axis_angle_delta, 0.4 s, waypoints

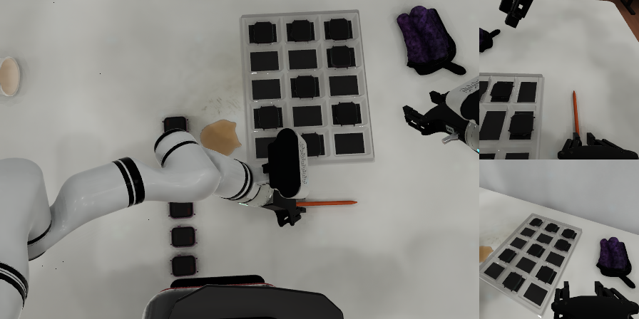R 382 -327 129, 56 26 -79, 43 -90 0, 45. L 249 -120 33, -2 -47 -88, -100 3 0, 17. Camera 96 -9 1033, 23 -1 -97, -6 -100 0

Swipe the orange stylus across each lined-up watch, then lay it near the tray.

right position: 0.0 0.0 0.0; rotation: -0.17 0.14 0.97 0.1; gripper: 4.4
left position: 0.3 4.2 6.2; rotation: 0.66 -0.60 -0.46 0.8; gripper: 1.7
